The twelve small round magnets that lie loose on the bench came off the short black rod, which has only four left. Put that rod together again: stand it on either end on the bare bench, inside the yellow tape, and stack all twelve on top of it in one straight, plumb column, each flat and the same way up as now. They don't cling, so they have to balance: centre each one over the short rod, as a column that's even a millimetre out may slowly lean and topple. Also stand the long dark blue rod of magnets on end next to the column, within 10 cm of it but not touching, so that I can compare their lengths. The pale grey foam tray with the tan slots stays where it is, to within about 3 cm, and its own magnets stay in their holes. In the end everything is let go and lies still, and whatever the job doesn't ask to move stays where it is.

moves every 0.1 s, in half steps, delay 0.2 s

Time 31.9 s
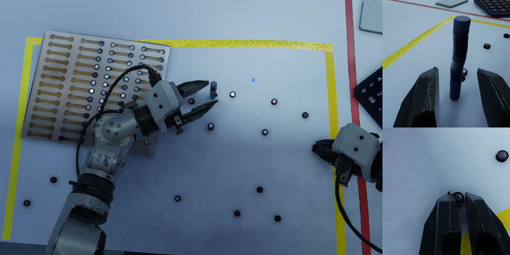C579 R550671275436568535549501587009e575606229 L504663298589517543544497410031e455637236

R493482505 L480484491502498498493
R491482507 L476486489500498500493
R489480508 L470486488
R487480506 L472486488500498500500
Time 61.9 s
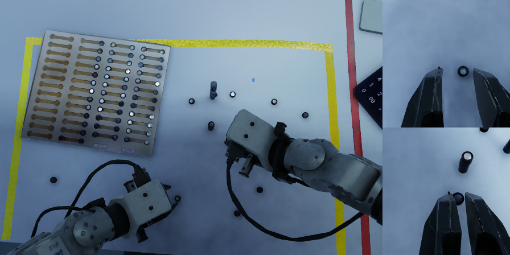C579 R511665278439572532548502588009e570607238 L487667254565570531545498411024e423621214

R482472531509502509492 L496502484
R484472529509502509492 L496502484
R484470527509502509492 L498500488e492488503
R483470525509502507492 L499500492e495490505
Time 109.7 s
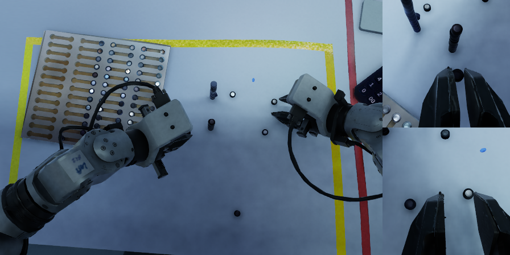C579 R533667292436569535549501587024e569612236 L495658280563572530546496411009e433623238

R514498512 L518482514506504497492
R514496512 L520482511506504497492
R509496509 L518482510507504495492
R507496507 L514482510507502495492
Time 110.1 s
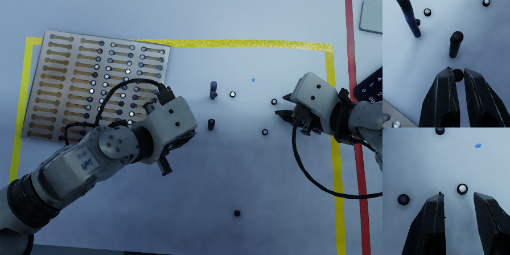C579 R535668293436568535549501587024e568613237 L496658281563572530546497411009e434624240

R503494506 L512480510507502495492
R503494506 L511482508508502497492
R503494506 L511482508508502497492
R503494506 L511482508508502497492
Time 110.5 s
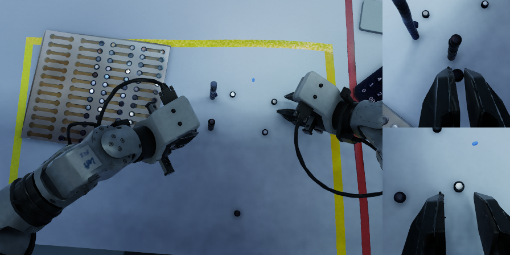C579 R535668293436568535549501587024e568613237 L497658281564572529545496411009e435624240

R503496504 L511484507506502497492
R503496504 L507488505
L505492503
L500496502
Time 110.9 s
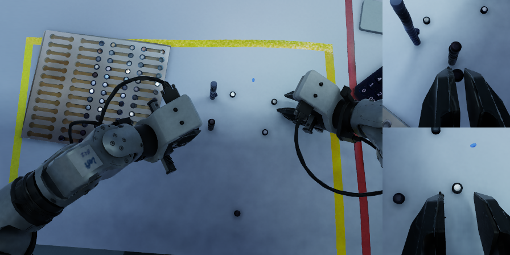C579 R535668294436568535549501587024e568613237 L498656281564571530545497411009e435624241

hold
hold
hold
hold
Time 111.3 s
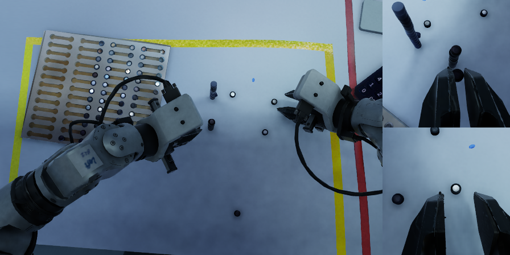C579 R535667294436568535549501587024e568613238 L498656282565570531544498410009e435624241

R498504502 L507500503
R494508503 L511500505
R490510503 L511504507
R486510504 L508508503
R488510504 L508508503
R488510502 L508508503
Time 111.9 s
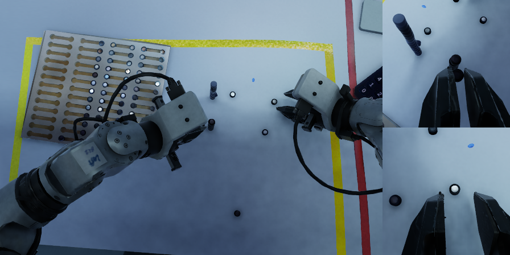C579 R535668295436568536550501587024e567613238 L501655283565569531544498410009e437624242

R492508499 L504508501
R492506499 L505508503
R492506501 L505508503
R490508501 L507508505
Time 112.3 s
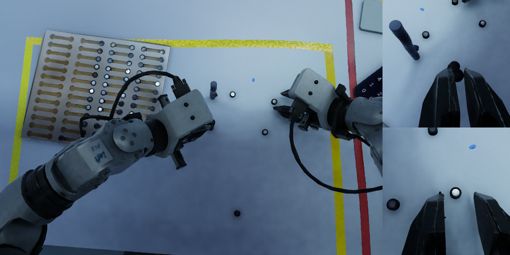C579 R534669295436568535549501587024e566614239 L502655283566569530544498410009e438624243

R492508501 L507508505
R492508499 L509508505
R492508499 L507508505
R490506499 L505506503
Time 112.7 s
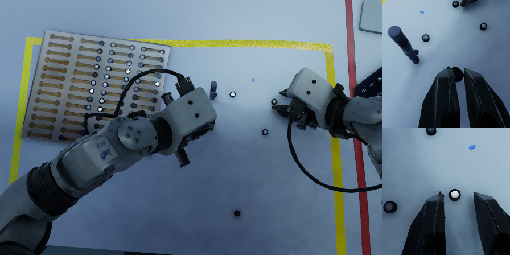C579 R534670296436568536550501587024e565615239 L504655284566569530544498410009e440625244

R492508499 L500510502
R494508499 L500514500
R493506497 L500512500
R493504497 L502508498
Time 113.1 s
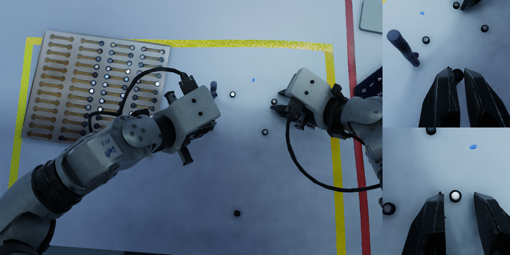C579 R533671296436568536550501587024e564615240 L504656285565569531544498410009e441625245

R493502497 L501506496
R493504497 L501506496
R493504497 L501506496
R496502499 L501506496
L500504498
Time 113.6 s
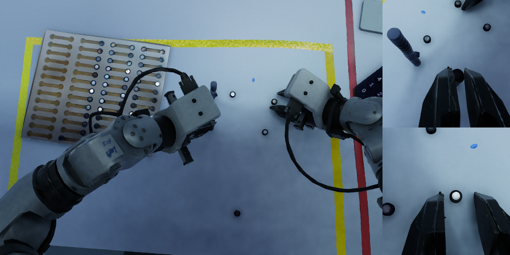C579 R533671296436568536549501587024e564616240 L505657285565570531544498410009e441625245

hold
hold
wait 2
R500502498500500500476 L500500500500500500517
R500502498500500500476 L500500500500500500517
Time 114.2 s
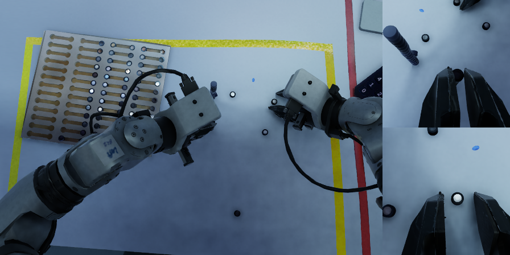C579 R532671296436568535549501587024e564616240 L505657284565570530544498410009e441625244

R500502498500500500489 L500500500500500500512
R500500498498500500492
R500500498498500500492
R500502498500500500492
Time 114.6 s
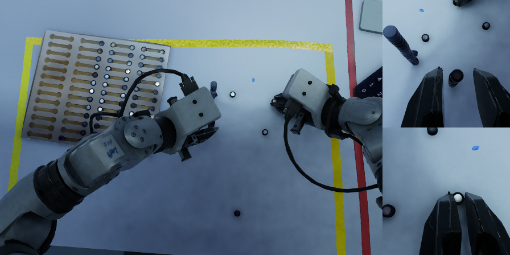C579 R532671296436568536549500587009e564616240 L505657284565570530544498410024e441625244

hold
R500492500 L489498495
R500486498 L479496491
R500478500 L472492488
R500478502 L478488489
R492476497 L479492491498504502505
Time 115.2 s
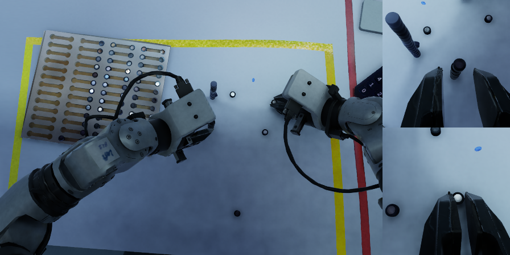C579 R532671295436569535548501588009e565615240 L502658284564571531545498411024e439625243

R483472494 L477496493497504507505
R479472491 L471500494493504511500
R476472489 L469502494493504511500
R479474491 L473502494493504511500
